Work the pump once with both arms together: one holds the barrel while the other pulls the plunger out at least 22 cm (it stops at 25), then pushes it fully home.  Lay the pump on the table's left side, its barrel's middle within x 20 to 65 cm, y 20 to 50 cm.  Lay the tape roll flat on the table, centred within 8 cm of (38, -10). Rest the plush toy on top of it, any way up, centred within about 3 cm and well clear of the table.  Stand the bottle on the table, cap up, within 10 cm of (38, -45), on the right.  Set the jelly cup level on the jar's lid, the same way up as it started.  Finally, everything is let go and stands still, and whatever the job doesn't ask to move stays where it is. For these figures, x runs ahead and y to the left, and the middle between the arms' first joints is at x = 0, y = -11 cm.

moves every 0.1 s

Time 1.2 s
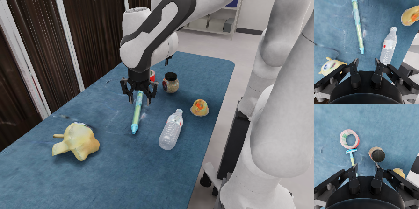C538 R505626492499600502598501481055e601503454 L484626410498600501598502482055e561502342

R433562513498489498500 L479559575499490498500
R434562512498490498500 L479559575499491498500
R442564509498491499500 L482562565499492498500
R449565508499492499500 L484565555499493498500
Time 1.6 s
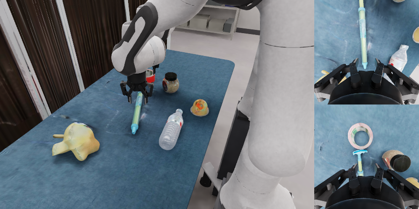C538 R487644497500600501600500492055e578513462 L480642432499600500600501492055e539510356

R465549504499495500500 L487550535499496499500
R478531502499496500500 L489533518
R487514500 L491516507
R492503499 L493504502
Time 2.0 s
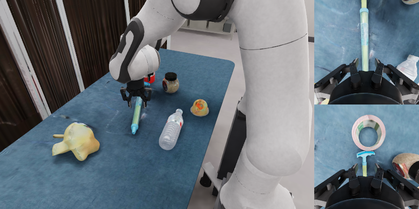C538 R481654498501600501600499494055e569520465 L478653438501600500600499494055e530517363

R494500498 L495500501
R496501497 L497501501
R498502497 L499502500
R499503497 L500502500
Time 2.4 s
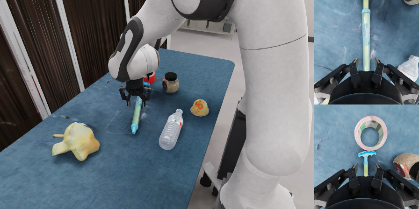C538 R480653498500600501600500496055e569520465 L477652438500600500600500495055e530517364

R500503498 L500502500
R500503499 L500502499
R500503500
R500503501
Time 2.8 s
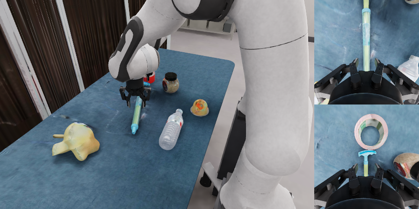C538 R480653497500600500600500496055e568520465 L477652438499600500600501495055e531517364

R500502501
hold
hold
R499499502
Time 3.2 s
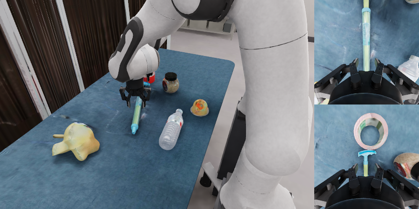C538 R480654497501600500600499496055e568520465 L477653438499600499600500495055e531517364

hold
hold
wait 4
R500509500 L499511501
R499518500 L498523501500499500500
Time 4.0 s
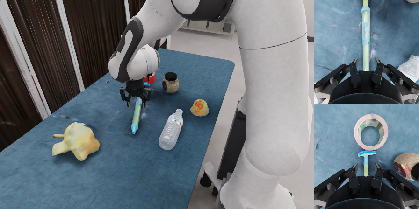C538 R480654498501600500600499496055e568521465 L477654438500600499600500495055e530518364

R498524501 L498529501
R497528502 L497531502
R496526502 L498528504
R496523502 L498523504
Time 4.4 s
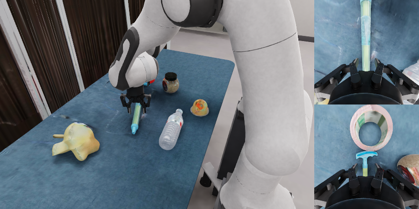C538 R480662498502600500600498496055e564524467 L477662437501600498600499495055e526521367

R496514501 L498514505
R496506501 L497506504
R496500501 L497501504
R497498501 L497499503
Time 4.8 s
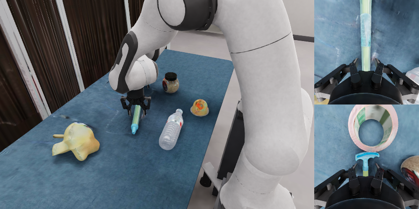C538 R480665498501600500600499496055e562526467 L477665438501600498600499495055e525523368

R498498500 L498499502
L498499502
hold
hold
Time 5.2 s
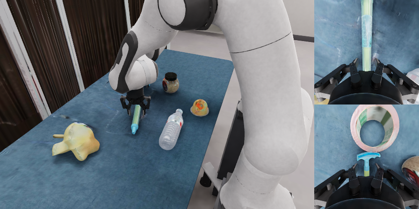C538 R479665498500600500600500496055e562526467 L477665438500600499600500496055e525523368

hold
hold
hold
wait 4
R502499500500500500460 L501500499500500500460
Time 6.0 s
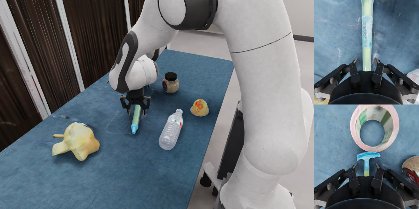C538 R479665498501600500600499496055e562526467 L476665439500600499600500496055e525523369

R501499500500500500460 L501500499500500500460
R501499500500500500460 L501500499500500500460
R501499500500500500460 L501500499500500500461
R501499500500500500473 L501500499500500500473
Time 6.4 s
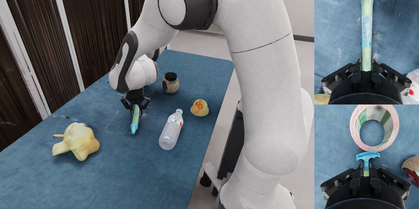C538 R479665498501600500600499496018e563526467 L476665439500600499600500496027e525523368

R501499500500500500482 L501500499500500500473
R501481500500500500482 L501482499500500500473
R501464500500500500482 L501465499
R502447499 L502448499
R505435498 L504436497
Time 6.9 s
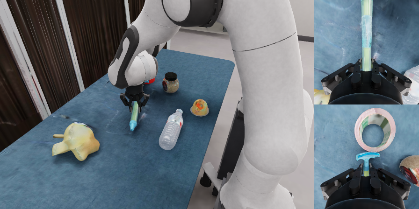C538 R478658499499600501600501496018e565523466 L475658439498600499600502496027e528521367

R508448516 L506448496
R510466533 L508465496
R512486552499501497490 L508484494501501497490
R512500567499501497490 L508497491500501496490
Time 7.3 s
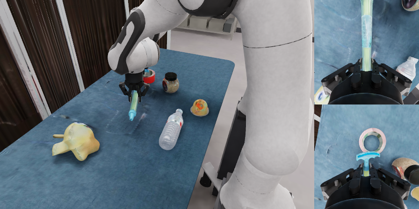C538 R479646506498600502600502495018e571519466 L476647441496600500600504495027e533516363

R509504575498500497490 L506501490500500496490
R505505577498499497490 L503500489500499496490
R500504577498499497490 L501499490500499497490
R498504576498499497490 L500497493
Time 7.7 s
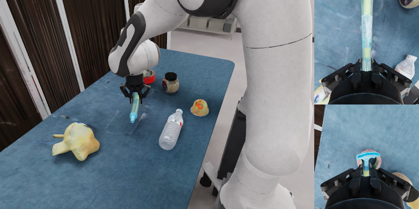C538 R482646526499600501600501494018e570522473 L477648439499600499600501494027e533515363

R497504576499499498490 L500495496
R498505576 L501495499
R498505575 L501496501
R499506574 L501497502
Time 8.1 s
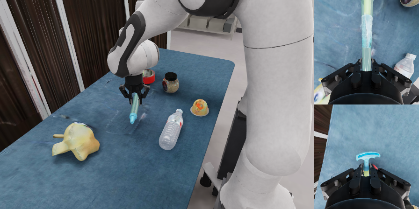C538 R483645543499600501600501495018e569527480 L477648438500600499600500495027e533515362

R498507555 L501497503
R497508536 L501498503
R496509520 L500499502
R496507511
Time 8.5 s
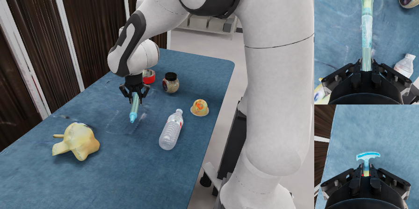C538 R483646555500600500600500495018e567532486 L477647438500600499600500495027e533515362

R497504509
R497500508
R499497507
R500496505
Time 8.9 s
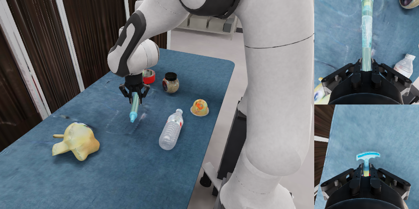C538 R482648557500600500600500496018e565535487 L477647438500600500600500496027e533515362

R501496502
R501497500
R501498499 L501502501
R501499498 L501502501
R501499498 L501502501
R500499498 L501502501
R500499498 L501502501
R500499498 L501502501
R500499498
R500499498
R500499498
R500499479
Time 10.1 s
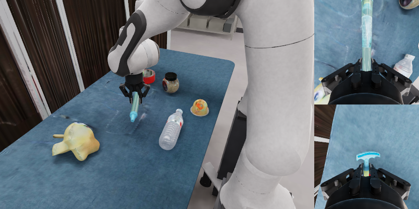C538 R483647557500600500600500496018e566534487 L477647438500600500600500496027e533515362

R499499460
R499499440
R499498425
R500496419 L499500502
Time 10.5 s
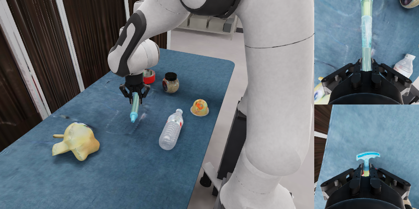C538 R481648544500600500600500497018e566530482 L477647438500600499600500497027e533515362

R502496418 L499500503
R504496419 L500500503
R504497422 L500500503
R504497423 L500500503
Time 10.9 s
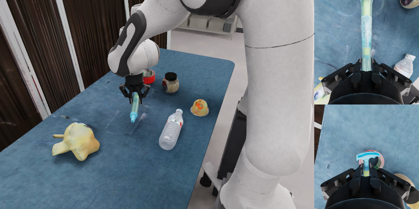C538 R480648522501600500600499497018e568523473 L477647438500600499600500496027e533515362

R503498425 L500500502
R503498436
R502498446
R502498460
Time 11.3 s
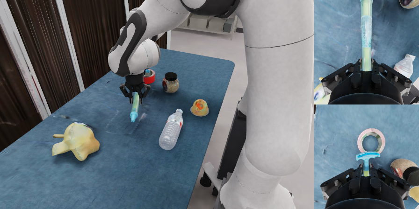C538 R480647503501600499600499496018e570519467 L477647438499600499600501496027e533515362

R502498469
R501499480
R501499488
R500499493
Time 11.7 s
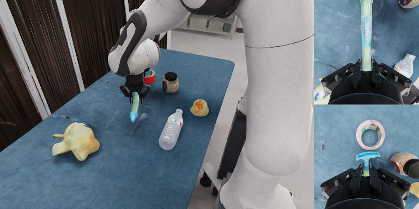C538 R480647498501600499600499496018e571518465 L477647438499600499600501495027e533515362

R500499495
R500499495
R500499495
R500499497
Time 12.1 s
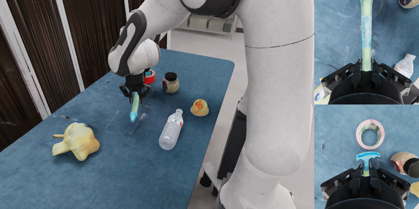C538 R480647498501600500600499495018e571518464 L477647438499600500600501495027e533515362

R500499497
R500499497
R500499498
R500500498
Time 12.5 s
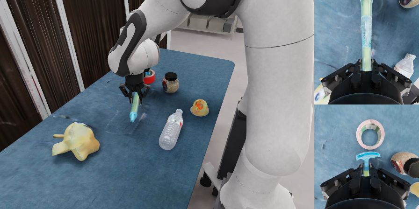C538 R480647498500600501600500495018e571518464 L477647438499600500600501495027e533515362

R500500498
hold
hold
hold
R500500499499500499532
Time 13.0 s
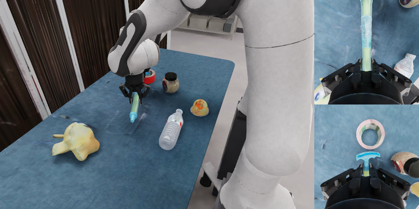C538 R480647497500600501600500495018e571517464 L477647438499600499600501495027e533515362

R500500499499500499532
R500489499499500499532
R501478500499500499524
R503465505499501499513 L498500497
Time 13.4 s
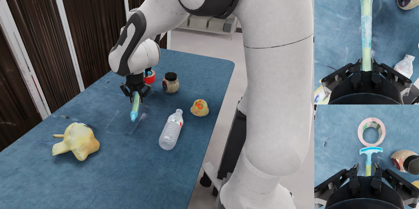C538 R479644495500600501600500497049e573516463 L478647440500600500600500494027e533515362

R503456508 L497499495
R519463523 L495501473
R535473536 L493502452
R553484552 L492504428
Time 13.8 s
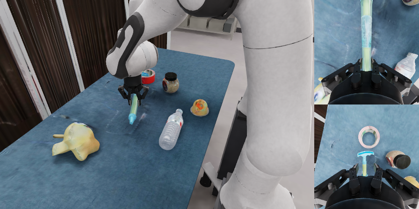C538 R482633498500600501600500496050e580512461 L475649434501600499600499496027e532515361

R567491562 L493503412
R573492565 L496499404
R573490563 L500496402
R571488559 L502494403
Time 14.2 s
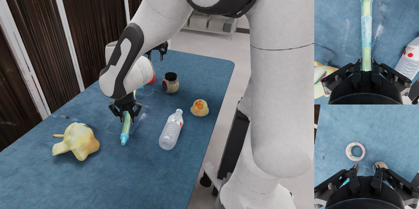C538 R502630515502600501600498495050e590507462 L469652409502600498600498496027e533512353

R569487557 L503494405
R568487556 L503495407
R568488556 L503496409
R569488557 L503497410
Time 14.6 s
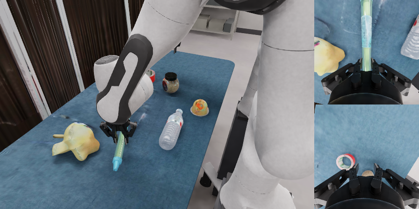C538 R519626529501600502600499495050e598505462 L466653385502600498600498496027e536508346

R569488557 L502497411
R566488554 L502497412
R563489551 L501498413
R544492535 L502501417
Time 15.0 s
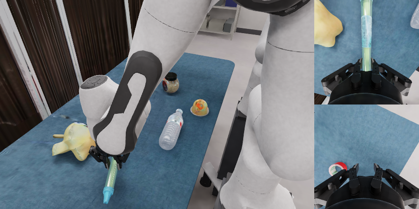C538 R540622546501600501600499495050e605503463 L463655354502600498600498496027e537507338

R527496521 L502505422
R512499510 L504512448
R505500505 L506519472
R505501505 L507523493
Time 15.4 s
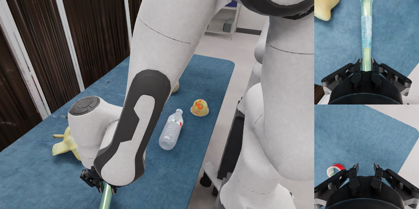C538 R544622548501600501600499495050e606503463 L462658337501600499600499497027e535508334

R505500505 L507525503
R504500506 L506519504
R502500505 L505512504
R500500504 L503505503
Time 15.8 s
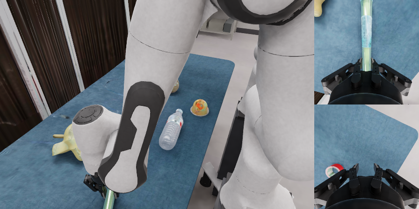C538 R545622549501600500600499496050e606503463 L463663337501600499600499496027e530510334

R497500503 L502500503
R496500502 L501499503
R497500501 L502499503
R498501502 L502499503
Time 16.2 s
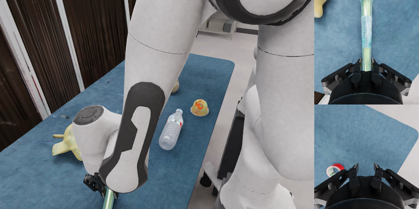C538 R545621549500600500600500496050e606503463 L462663337500600499600500496027e530510334

R499502502 L504500502
R500503502 L504500501
R500503501 L504500500
R500502501 L503499499
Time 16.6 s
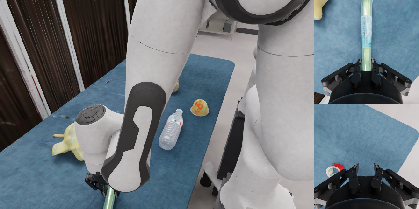C538 R545622549501600500600499496050e606503464 L463663338500600500600500495027e530510334

L502498498
L501498498
L500498498
L500498499
L500498500
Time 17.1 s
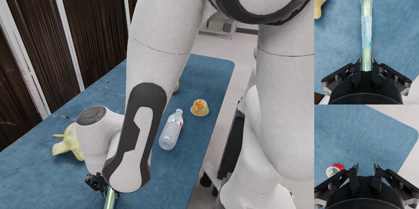C538 R544622550501600500600499496050e605504464 L463664338500600500600500495027e530510334

L500498500
L500498500
L500498500
L500498500
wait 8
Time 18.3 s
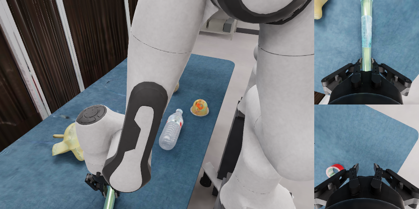C538 R545622550501600500600499496050e605504464 L463663338499600500600501495027e531510334

L500500500500500500540
L500500500500500500540
L500490500500500500540
L500480500500500500540
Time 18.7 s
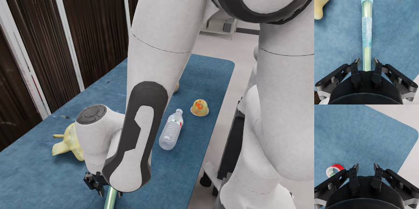C538 R545622550501600500600499495050e605504464 L463662338499600500600501495054e532509334

L505461507498501499537
L510445513495502500525
L525452533492504500513
L538464550489505502500
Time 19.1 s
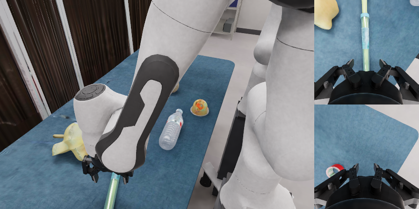C538 R545622550501600500600499495050e605504464 L465650343500600496600500492085e544505335

L549481563487505502500
L553493568487506502500
L552497568487506502500
L548497565486506502500
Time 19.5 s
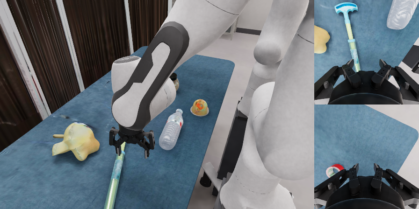C538 R545622550501600500600499495050e605504464 L482647364499599484599499485085e556502338

L545496564486505503500
L543494564486506504500
L540493566486506505500
L537492568486506505500
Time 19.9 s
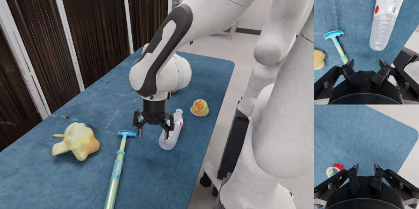C538 R545622550501600500600499495050e605504464 L499645383495596472598498478085e560502343

L535493570487506505500
L535496574487506505500
L535500576488506504500
L536505579487505503500
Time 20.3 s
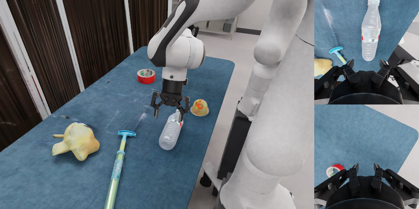C538 R544622550501600500600499495050e606504464 L511641399488592462596501472085e562502347

L531518573489504502500
L525531566490503502500
L512532546494501501500
L502528529496499500500
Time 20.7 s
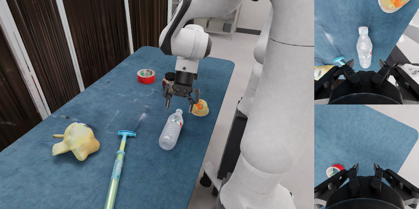C538 R545622550501600500600499495050e606504464 L522643416482587454594501466085e553506358

L494520517
L490511512
L489506511
L490505510
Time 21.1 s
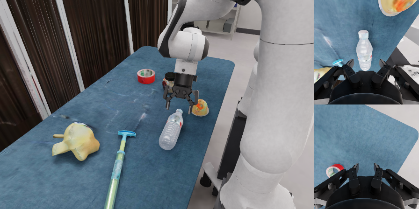C538 R545622550501600500600499495050e606503464 L522646418483586453594500466085e549509362

L493506509
L496507507
L500506504
L501504502
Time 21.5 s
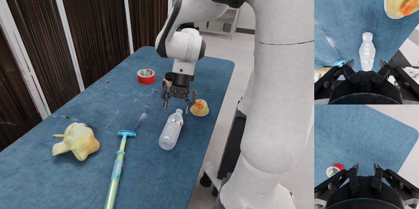C538 R544622550501600500600499495050e606503464 L521648420483586452595500468085e546510364

hold
L501498499
L500496499
L500496499
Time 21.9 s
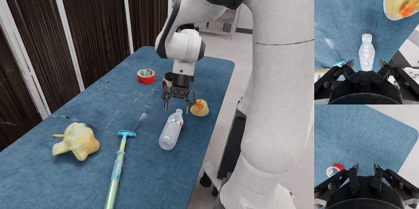C538 R545622550501600500600499495050e606503464 L521648421484586452595500468085e545511365

L499496498
L499497498
L499497498
L499497498
L499497498
L497510491
L495524483
L495533479
L497539478
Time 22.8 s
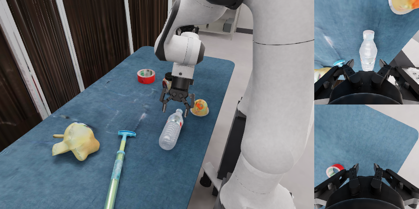C538 R545622550501600500600499495050e606503464 L519651417481586452594502467085e545511365

L500538483
L501536487
L502528493
L503521497
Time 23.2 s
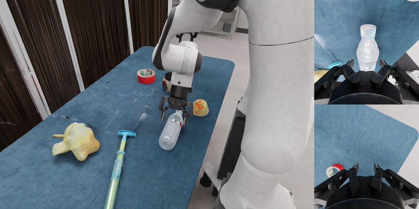C538 R545622550501600500600499495050e606503464 L518658413482586452594501467085e542513366

L503515500
L503512501
L503510501
L502508500
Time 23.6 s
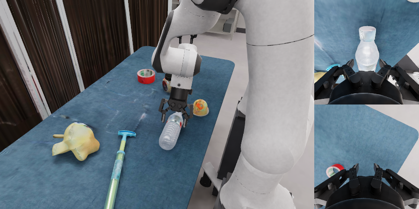C538 R545622550501600500600499495050e606503464 L518660413483586452594501467085e541514367

L502505500
hold
hold
L499498501
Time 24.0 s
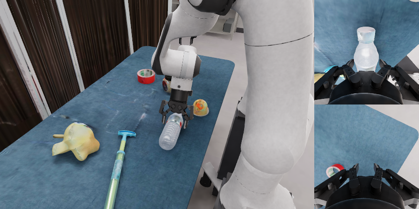C538 R545622550501600500600499495050e606503464 L519662413484586452595500467085e540515368

L499498501
L499498501
L499498501
L499498501
L499498501
L499498501
L499498501
L499498501500500500460
L499498501500500500460
L499498500500500500460
